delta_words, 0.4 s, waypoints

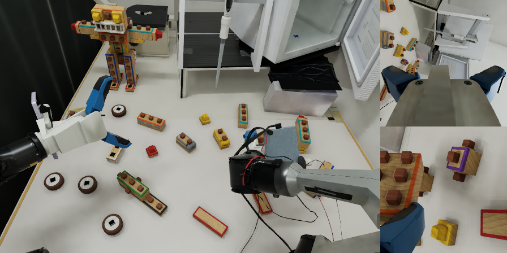R 215 597 459, 36 60 71, 19 70 -69, 59. L -137 452 446, 70 10 71, -16 -94 29, 90. Camera 705, 4 75 66, 100 -5 0

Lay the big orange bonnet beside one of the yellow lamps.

R left 36 down 20 near 10 tipnear 3 ccw 21 tipright 19 close 41 L right 0 open 1
